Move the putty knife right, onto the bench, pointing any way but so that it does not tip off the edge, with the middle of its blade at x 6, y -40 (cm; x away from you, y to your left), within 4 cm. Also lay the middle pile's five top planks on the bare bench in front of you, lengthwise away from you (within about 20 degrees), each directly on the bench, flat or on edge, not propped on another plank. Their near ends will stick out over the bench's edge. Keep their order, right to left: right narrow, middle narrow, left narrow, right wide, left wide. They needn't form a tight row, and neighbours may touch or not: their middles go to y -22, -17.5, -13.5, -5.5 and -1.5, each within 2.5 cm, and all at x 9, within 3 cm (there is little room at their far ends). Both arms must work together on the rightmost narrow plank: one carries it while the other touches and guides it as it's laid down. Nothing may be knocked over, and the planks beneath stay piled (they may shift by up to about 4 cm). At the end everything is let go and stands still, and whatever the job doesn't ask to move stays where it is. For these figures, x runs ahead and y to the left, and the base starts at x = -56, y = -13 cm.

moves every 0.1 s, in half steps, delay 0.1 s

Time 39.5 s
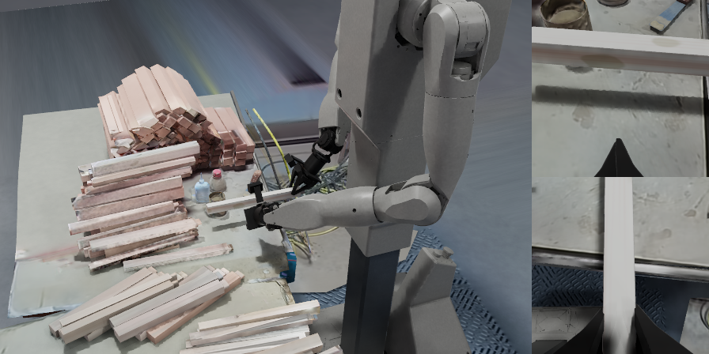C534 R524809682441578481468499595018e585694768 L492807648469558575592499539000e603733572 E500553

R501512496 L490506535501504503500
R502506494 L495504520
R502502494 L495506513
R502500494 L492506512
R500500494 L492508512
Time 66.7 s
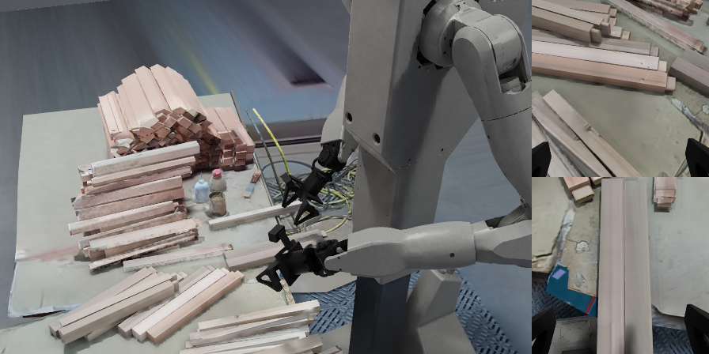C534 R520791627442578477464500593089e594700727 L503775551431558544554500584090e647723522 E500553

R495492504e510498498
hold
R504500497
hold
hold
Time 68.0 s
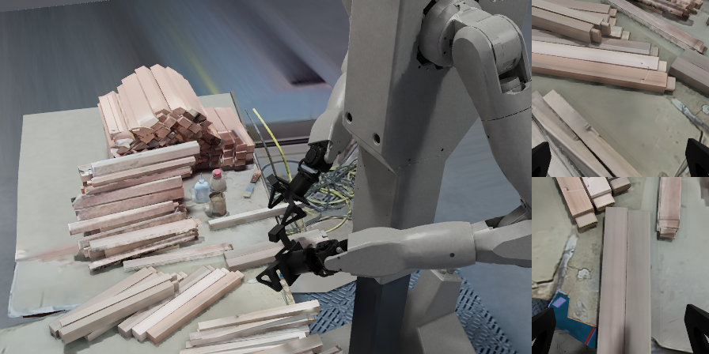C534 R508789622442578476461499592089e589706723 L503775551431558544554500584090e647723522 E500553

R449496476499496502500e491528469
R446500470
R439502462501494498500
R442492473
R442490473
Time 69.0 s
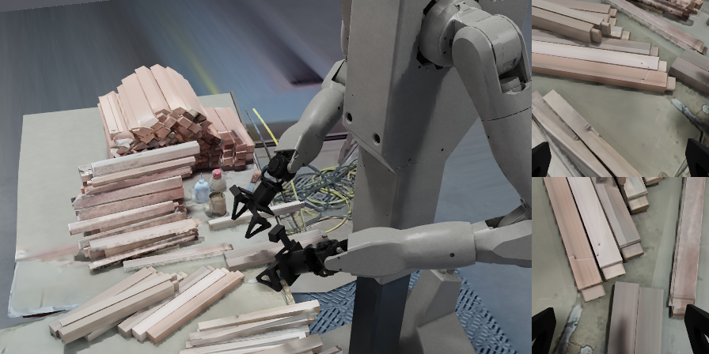C534 R482788607443578472455499589089e573718708 L503775551431558544554500584090e647723522 E500553

R432502467501494498500
R444492473e467518467
R442488472498498504500e467516467
R443496466500496500500
R435504464501494498500
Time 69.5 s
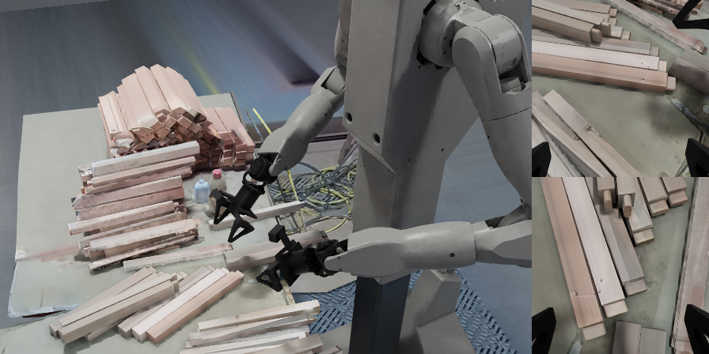C534 R471788601446578470451499587089e564722702 L503775551431558544554500584090e647723522 E500553

R442490472
R439486473498498504500
R438492468499496502500
R432502465502496501500
R448492475
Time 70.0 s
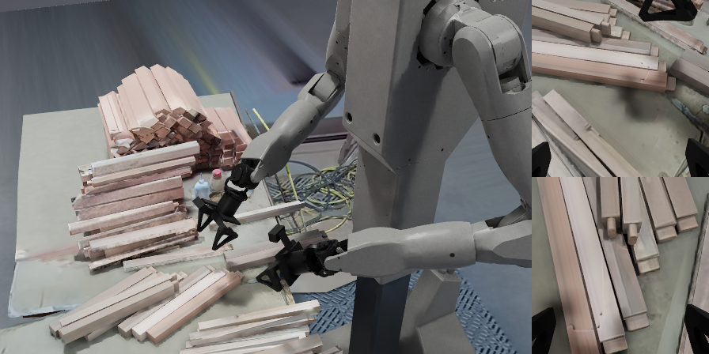C534 R458789594448579468447499585089e554724694 L503775551431558544554500584090e647723522 E500553

R443490471499498502500
R440498467500496500500e439496471
R434508466503494499500e430494466
R443492475
R442496486
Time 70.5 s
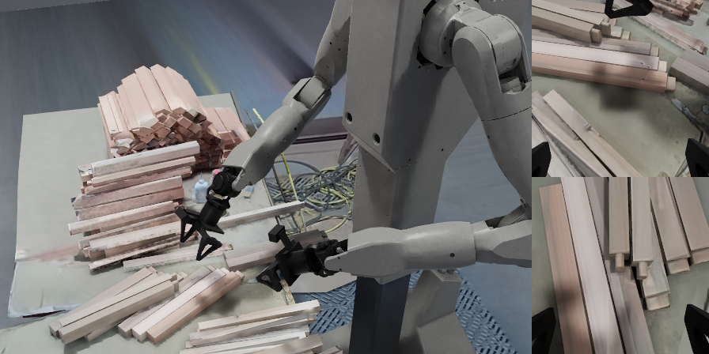C534 R447790585450580466444500583089e542725686 L503775551431558544554500584090e647723522 E500553

R456514484
R466526487
R476518481
R475510483497498501500e472494485
R479502489e474492493
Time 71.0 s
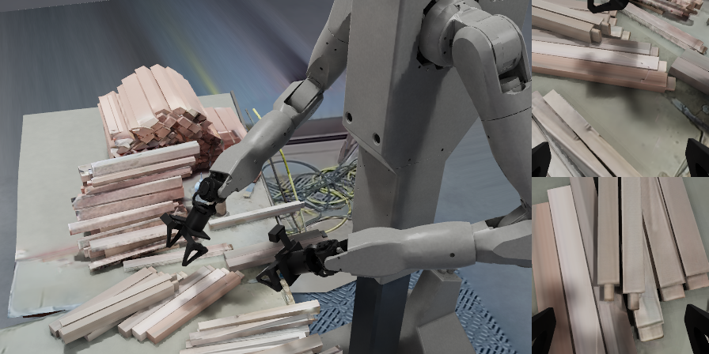C534 R439793582450580466443499582089e536725681 L503775551431558544554500584090e647723522 E500553

R478500495
R478504504
R483510502
R488510496
R487510495
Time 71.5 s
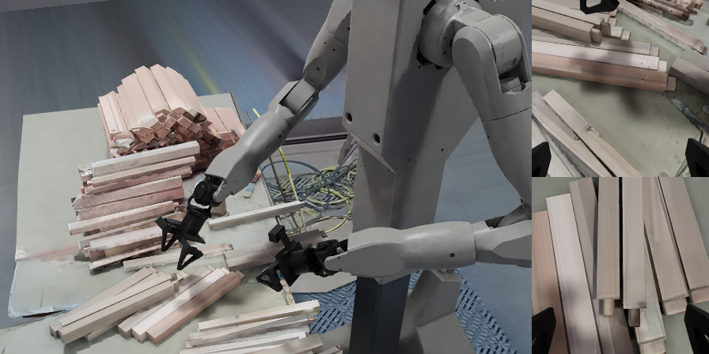C534 R436795581450579465443500582089e532724679 L503775551431558544554500584090e647723522 E500553

R488508494
R491502495
R495498497
R496498500
R496498500
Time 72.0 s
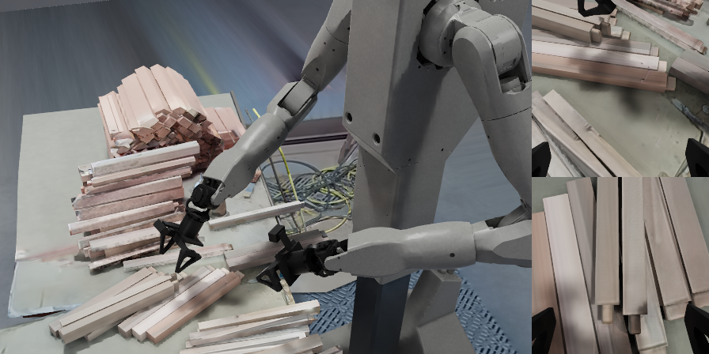C534 R434796580450579465443500582089e531724677 L503775551431558544554500584090e647723522 E500553

R496498500
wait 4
R485516490
R468532479
R454540467500502500500
R449538460
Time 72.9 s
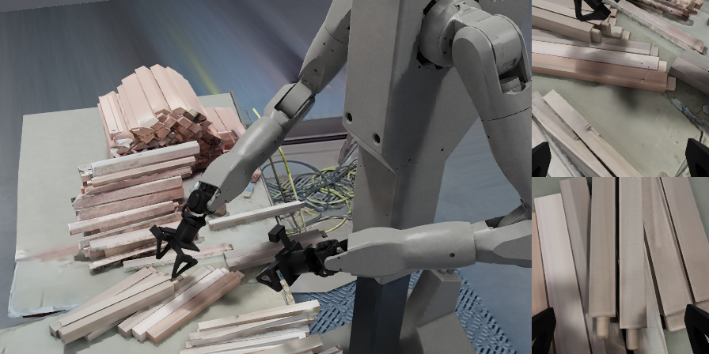C534 R431802578450579466443500582089e528724672 L503775551431558544554500584090e647723522 E500553

R465520471
R468522475500502500500
R465530473
R467544485
R473528477
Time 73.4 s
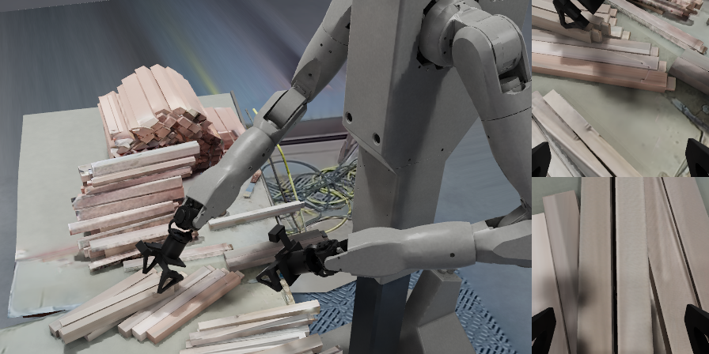C534 R422810572449579466444499583089e522722659 L503775551431558544554500584090e647723522 E500553

R476522476
R476524481
R484522487
R488516489
R494508495500502500460
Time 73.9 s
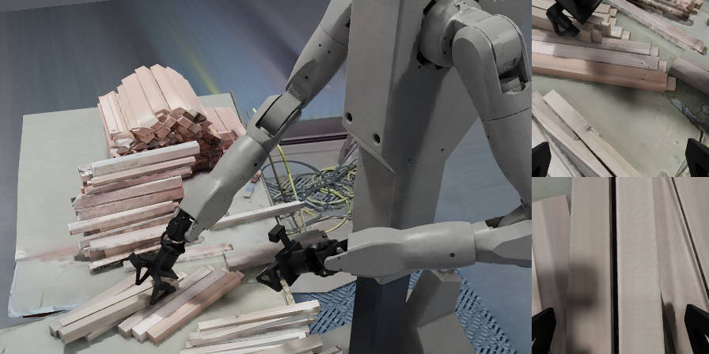C534 R417817568449579466444500583089e517720648 L503775551431558544554500584090e647723522 E500553

R497502496500502500460
R500500500500500500460
R501500503500500500480
R499500502500502500485
R501502503500502500485
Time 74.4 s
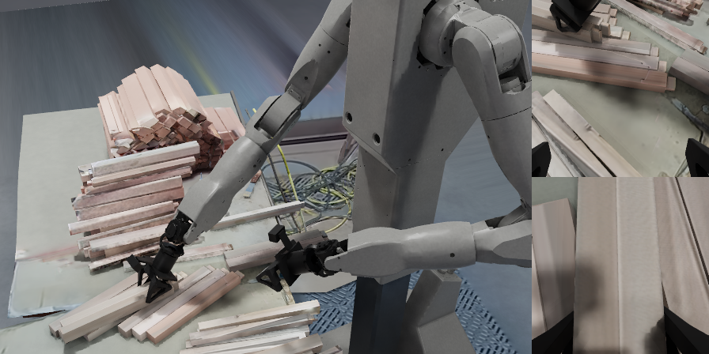C534 R416817567449579466444500583051e517720646 L503775551431558544554500584090e647723522 E500553

R499500502500500500485
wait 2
R503484504
R504466505
R504446502497500505490
R502442510496500507490
R495444504495500506490
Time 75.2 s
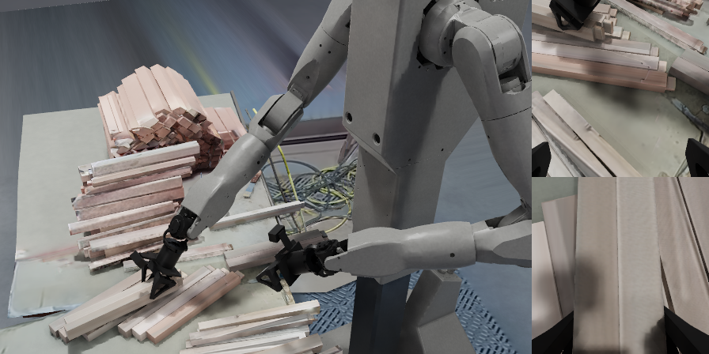C534 R420812568449580467445499583051e519721651 L503775551431558544554500584090e647723522 E500553

R493452501
R491468500
R495480493
R492488494e505502496
R492488494
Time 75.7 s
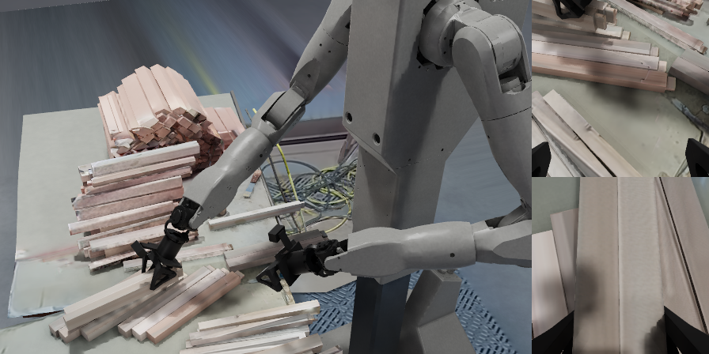C534 R420807570448579466445499583051e521722657 L503775551431558544554500584090e647723522 E500553

R492488494
R497490487
R497492489
R496492494
R495494497
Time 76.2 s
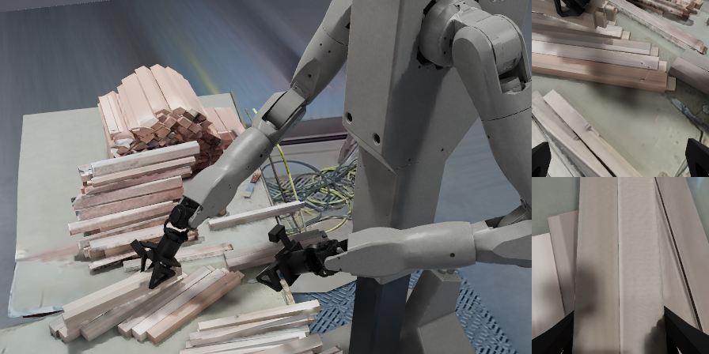C534 R419806570448578466445500583051e521722657 L503775551431558544554500584090e647723522 E500553

R496496500
hold
hold
hold
R521498520
R544498541500504500490
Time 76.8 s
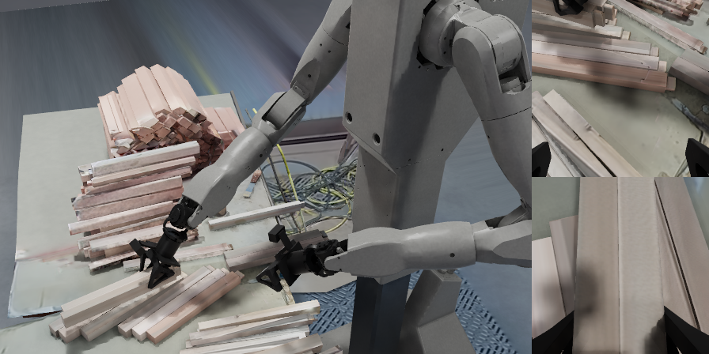C534 R419804569447578465445500583051e522723658 L503775551431558544554500584090e647723522 E500553

R562504554
R565518574504506497490
R571522577505504496490
R553514554
R550508546503502499490
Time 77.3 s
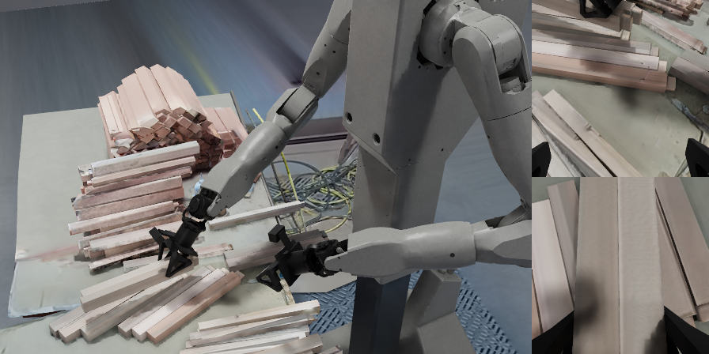C534 R432804580446578467448500585051e532726671 L503775551431558544554500584090e647723522 E500553

R546496551502506501490
R557496554
R553510550
R552512556504504497490e552502543
R556508558504506497490e559500544
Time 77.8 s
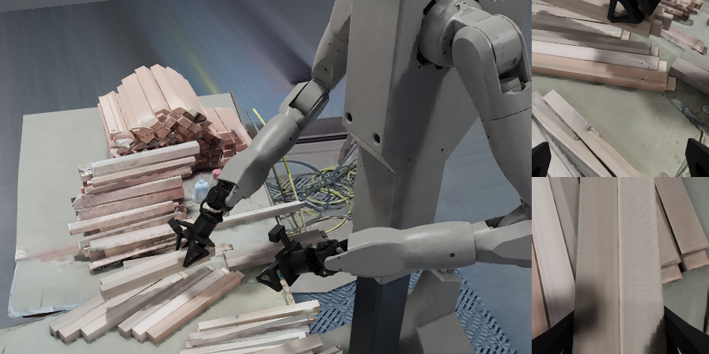C534 R442803590445577468450500586051e542726683 L503775551431558544554500584090e647723522 E500553

R561500556
R557508538499500497490
R555510546501502498490
R551504558503506499490
R558498562
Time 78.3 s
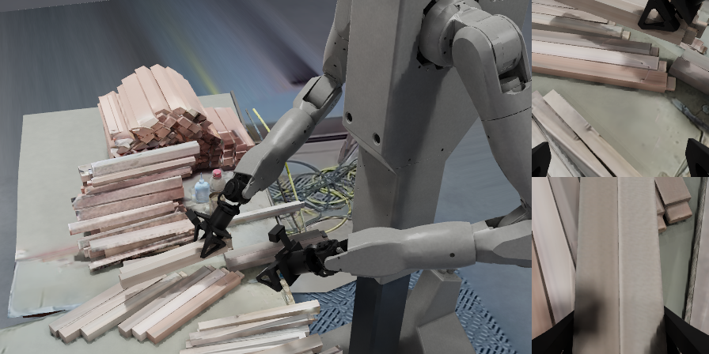C534 R454802600444578470453500588051e553725692 L503775551431558544554500584090e647723522 E500553

R551506549
R556510549501502498490
R556504553501504498490e554484539
R559500560502506501490e560480545
R554508548
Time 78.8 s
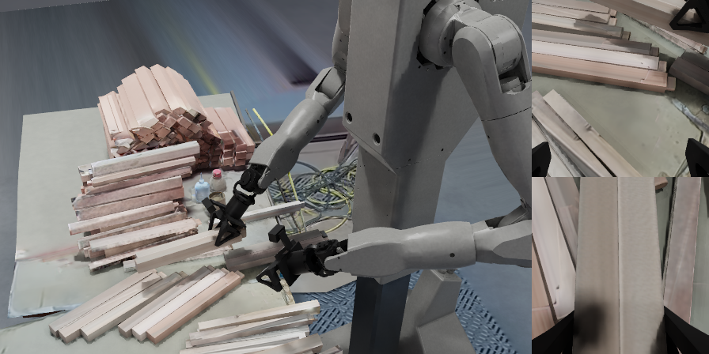C534 R464801611442577472456501590051e563722703 L503775551431558544554500584090e647723522 E500553

R559510546
R558502550501502498490
R559498560501504498490
R552506552
R557510547504502497490
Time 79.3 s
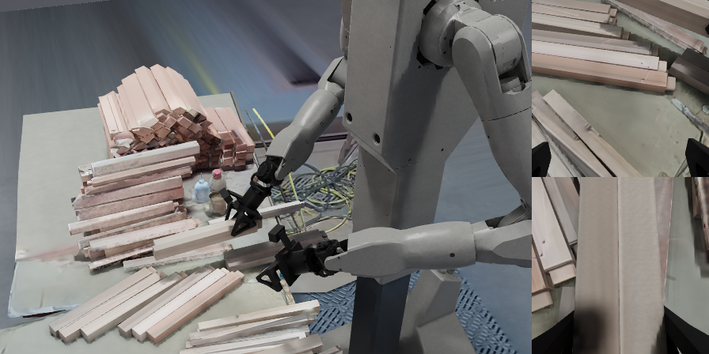C534 R476801622442577474459500591051e573716712 L503775551431558544554500584090e647723522 E500553

R558504550503504499490e549472532
R562502559
R554508548503502499490
R558514548502502496490
R563514553
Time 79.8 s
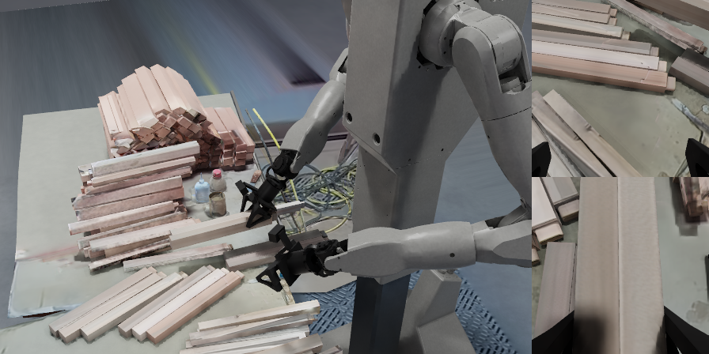C534 R487801632441577476462500592051e582710719 L503775551431558544554500584090e647723522 E500553

R560506558503504499490
R545508543e531472523
R550512542
R553512545500502500490
R558512557
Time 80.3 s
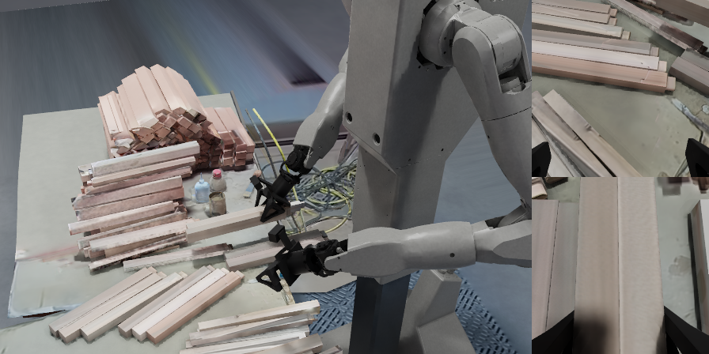C534 R497803642440577477464500593051e590703725 L503775551431558544554500584090e647723522 E500553

R571520563504502497490
R574522563505500496490
R567520562504502497490
R565530558
R558540554504502497490e502474521
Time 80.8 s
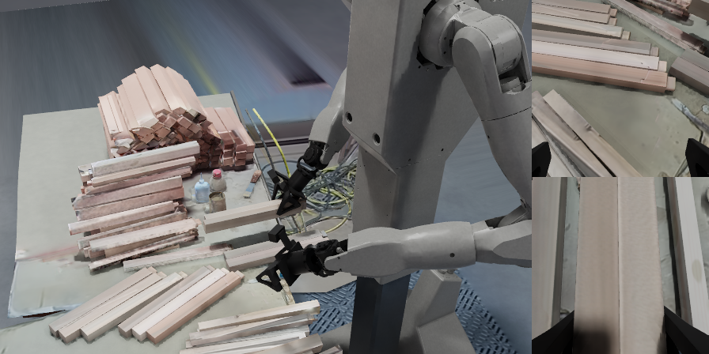C534 R511806654440577479467500594051e597696730 L503775551431558544554500584090e647723522 E500553

R542532537e487482520
R525540522
R509550514
R505556507
R507550504
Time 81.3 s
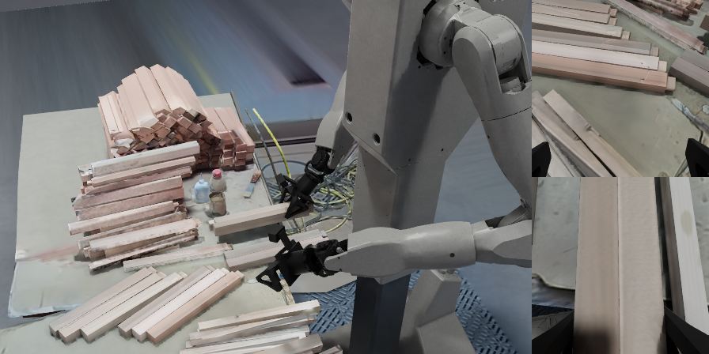C534 R517816661440578481468499595051e596695731 L503775551431558544554500584090e647723522 E500553

R510536498e481514493
R506528501e478510500
R500514504
R495504511
R502502510500500500514
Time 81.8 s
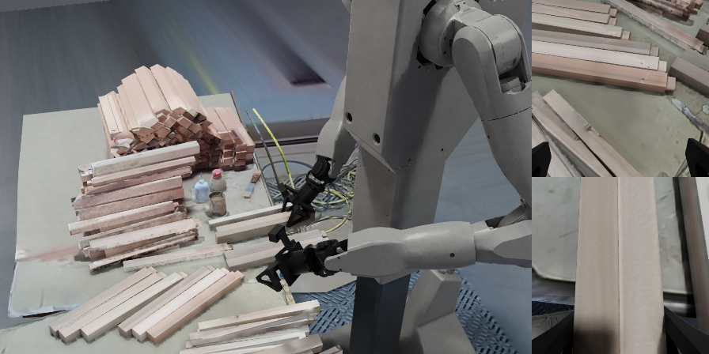C534 R518823660440578480468500595051e594699728 L503775551431558544554500584090e647723522 E500553

R507502508500500500514
R507504508501500498512
R510508507
R509506505
R505504503
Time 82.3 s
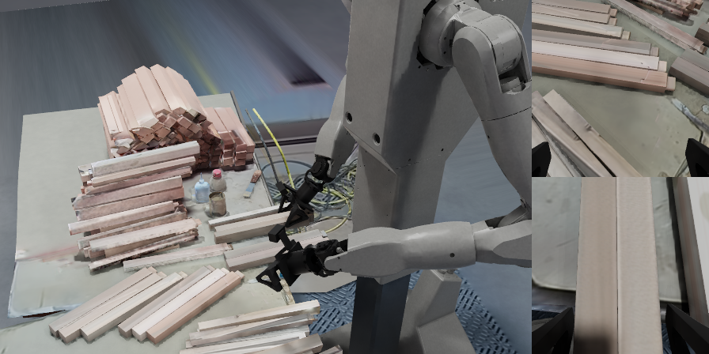C534 R516822660439577479468500595063e593698729 L503775551431558544554500584090e647723522 E500553

R504502502
R504474502
R504448502
R503422504
R503414511
R502400517e463422568
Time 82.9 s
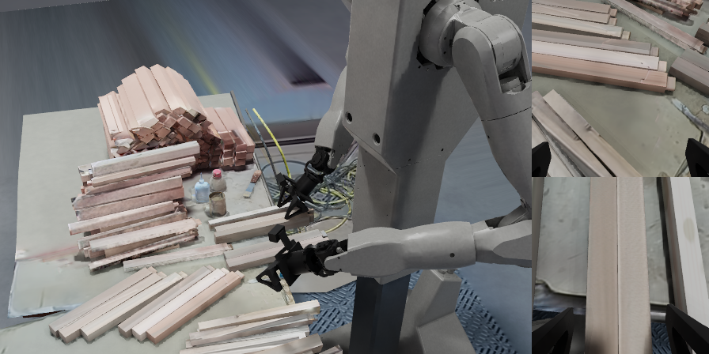C534 R516811660439576479468500595063e592692734 L503775551431558544554500584090e647723522 E500553

R497392523e445410575
R489382530e433398578
R484374530e398382580
R493402521e362390566
R500424518e335398550
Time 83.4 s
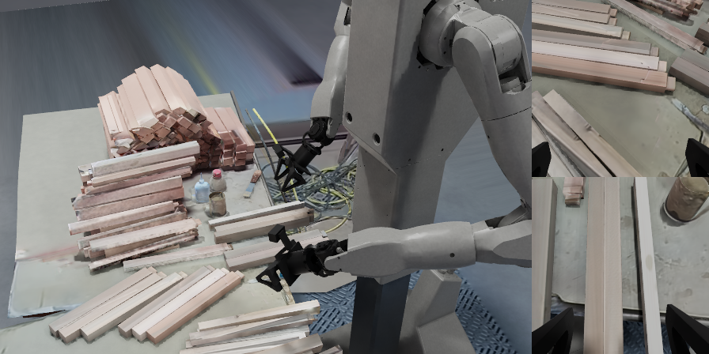C534 R513788664439576479468500595063e581674749 L503775551431558544554500584090e647723522 E500553

R498446513e367424535
R495460509e401444521
R495474504e437464513
R499490502
R504500502
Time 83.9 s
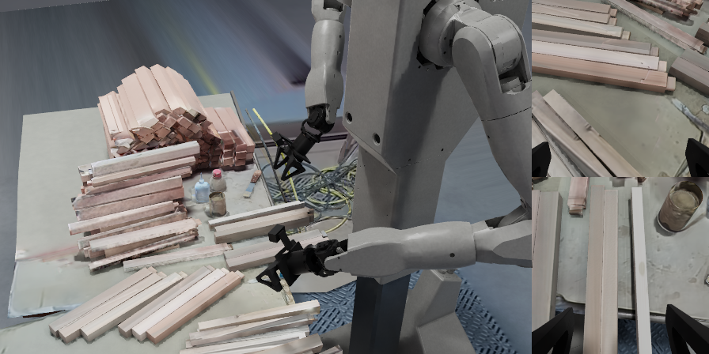C534 R513779666439577479466500594063e561662754 L503775551431558544554500584090e647723522 E500553

R506502501
R504502502
hold
hold
hold
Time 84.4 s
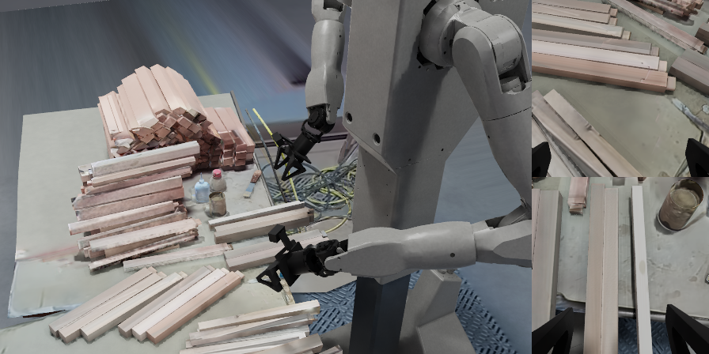C534 R513780666440577479466500594063e561662754 L503775551431558544554500584090e647723522 E500553

hold
hold
hold
hold
hold
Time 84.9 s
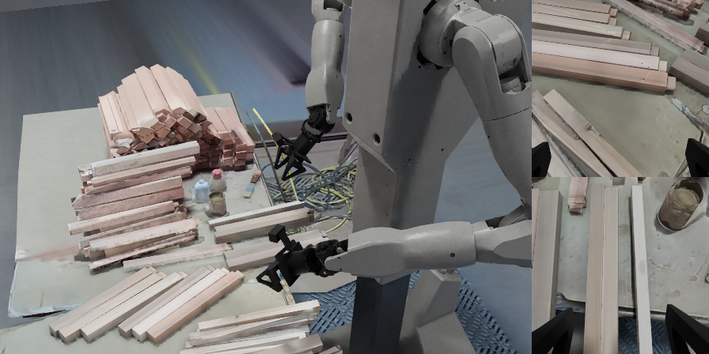C534 R513780666440577479467500594063e561662754 L503775551431558544554500584090e647723522 E500553

hold
hold
hold
hold
hold
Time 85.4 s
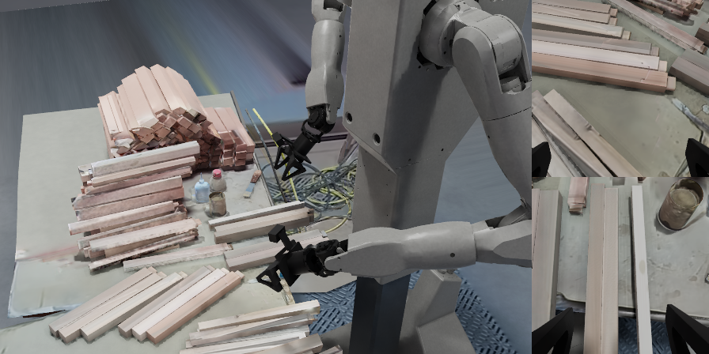C534 R513780666440577479467500594063e561662754 L503775551431558544554500584090e647723522 E500553

done
